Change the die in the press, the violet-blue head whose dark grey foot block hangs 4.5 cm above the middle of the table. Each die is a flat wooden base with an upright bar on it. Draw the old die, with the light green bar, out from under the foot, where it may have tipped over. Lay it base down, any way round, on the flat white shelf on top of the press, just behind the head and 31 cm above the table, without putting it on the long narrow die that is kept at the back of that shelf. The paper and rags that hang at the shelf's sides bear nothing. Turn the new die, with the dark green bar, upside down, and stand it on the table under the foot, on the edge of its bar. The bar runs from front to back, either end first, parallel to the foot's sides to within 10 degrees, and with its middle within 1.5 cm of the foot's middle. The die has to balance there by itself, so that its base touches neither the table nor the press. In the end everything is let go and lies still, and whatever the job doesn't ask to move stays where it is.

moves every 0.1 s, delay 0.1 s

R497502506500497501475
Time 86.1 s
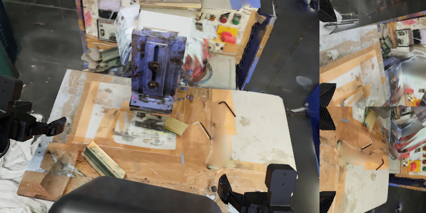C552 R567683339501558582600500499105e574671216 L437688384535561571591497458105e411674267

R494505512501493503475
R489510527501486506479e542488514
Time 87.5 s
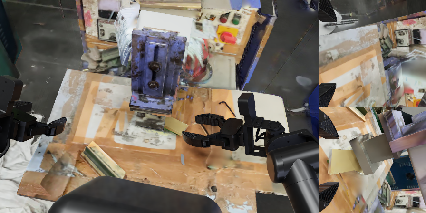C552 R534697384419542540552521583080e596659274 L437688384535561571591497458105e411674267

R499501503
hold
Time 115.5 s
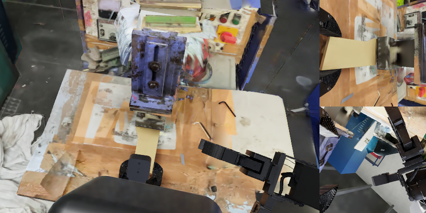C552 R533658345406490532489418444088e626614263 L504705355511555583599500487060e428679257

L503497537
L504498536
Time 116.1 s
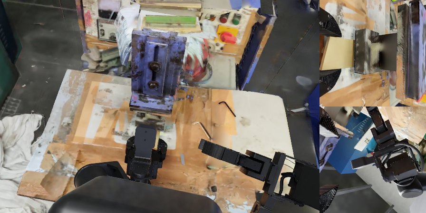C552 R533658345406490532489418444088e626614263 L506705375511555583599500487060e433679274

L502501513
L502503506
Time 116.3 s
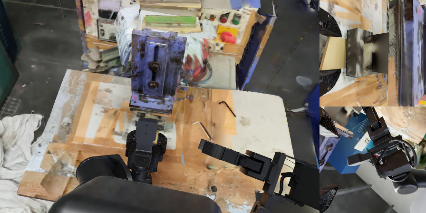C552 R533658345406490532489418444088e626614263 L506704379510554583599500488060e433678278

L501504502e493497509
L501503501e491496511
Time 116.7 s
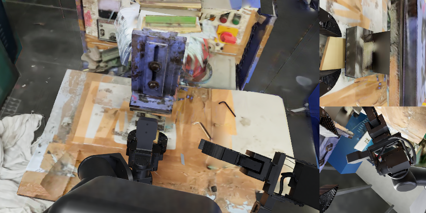C552 R533658345406490532489418444088e626614263 L507706380510554583599500488060e431677281

hold
hold
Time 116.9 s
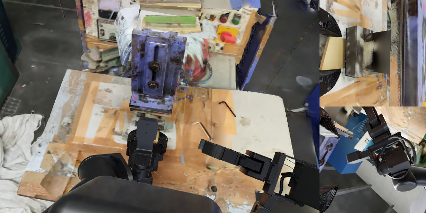C552 R533658345406490532489418444088e626614263 L507706380511554583599500487060e431677281

hold
L500500500500500500522
L500500500500500500522
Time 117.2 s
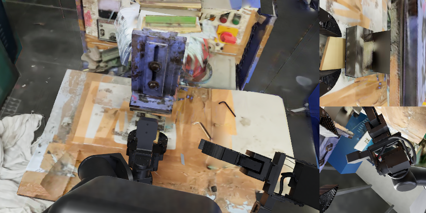C552 R533658345406490532489418444088e626614263 L507706380511554583599500487061e431677281

L500500500500500500518
L500501500500500500508
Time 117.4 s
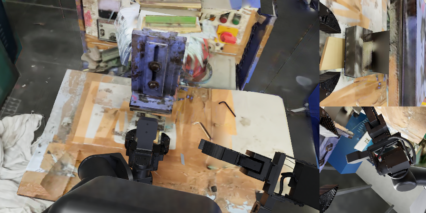C552 R533658345406490532489418444088e626614263 L507706380511554583599500488075e431677281

hold
hold
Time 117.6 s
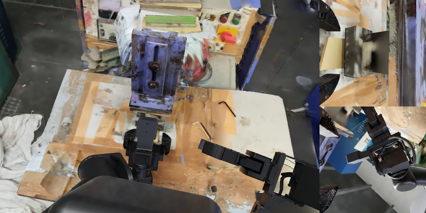C552 R533658345406490532489418444088e626614263 L507705381510554584599500488080e431677281

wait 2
L500500495
L499499491
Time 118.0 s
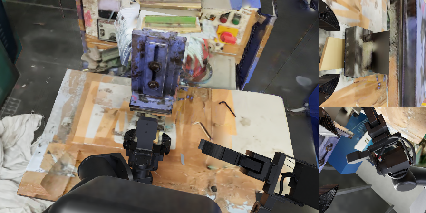C552 R533658345406490532489418444088e626614263 L507706380510554584599500488080e431677281

L498497481
L496495473
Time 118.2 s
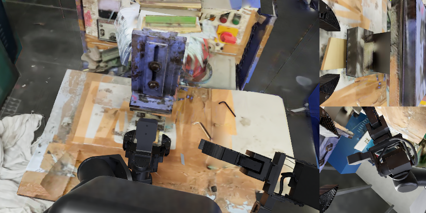C552 R533658345406490532489418444088e626614263 L506705378510554584599500488080e430677279

L497488468e486500488
L497481467e487500489
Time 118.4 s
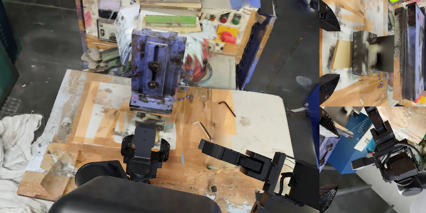C552 R533658345406490532489418444088e626614263 L505703373510554584599500488080e428678277

L498479474
L499483480
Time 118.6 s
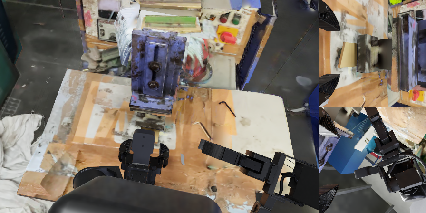C552 R533658345406490532489418444088e626614263 L505699367510554584599500488080e426678275

L499491490
L500498497
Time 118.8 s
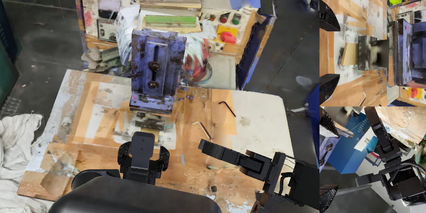C552 R533658345406490532489418444088e626614263 L505696364511554584599500488080e425678274

hold
hold
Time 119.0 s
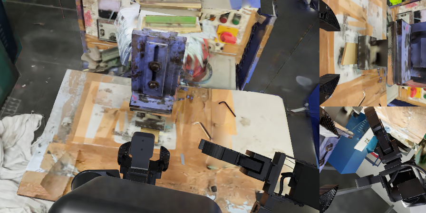C552 R533658345406490532489418444088e626614263 L505695363511554584599500488080e425678274

hold
hold
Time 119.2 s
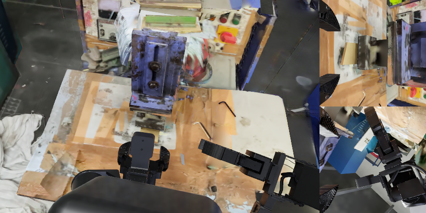C552 R533658345406490532489418444088e626614263 L505696363511554584599500488080e425678274

hold
hold
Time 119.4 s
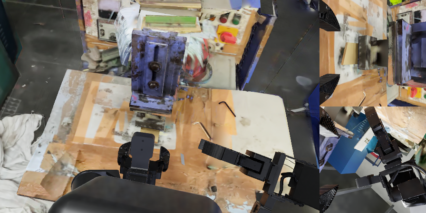C552 R533658345406490532489418444088e626614263 L505696363511554584599500488080e425678274

hold
hold
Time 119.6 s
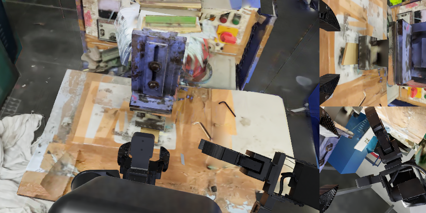C552 R533658345406490532489418444088e626614263 L504696363511554583599500488080e425678274

hold
hold
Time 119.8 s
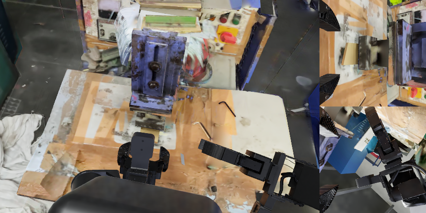C552 R533658345406490532489418444088e626614263 L504696363511554583599500488080e425678274

hold
hold
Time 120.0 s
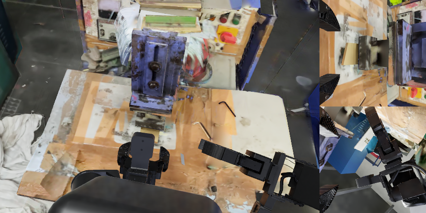C552 R533658345406490532489418444088e626614263 L504696363511554583599500488080e425678274

done
